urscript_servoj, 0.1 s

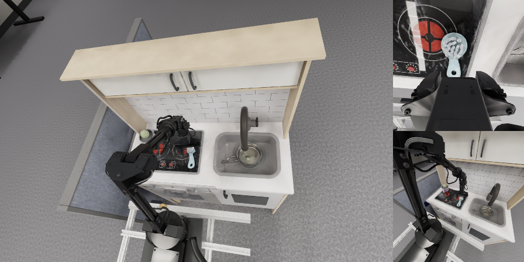R joints -2 18 20 1 66 -10, 275 -15 60, -27 -6 -96, 17 -99 1, 50. Camera 5 -251 746, 44 28 -85, 15 -96 -24
servoj([-0.0400, 0.3139, 0.3510, 0.0246, 1.1558, -0.1762])
rq_move(11)

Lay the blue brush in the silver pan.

servoj([-0.0261, 0.3414, 0.3233, 0.0399, 1.1608, -0.1546])
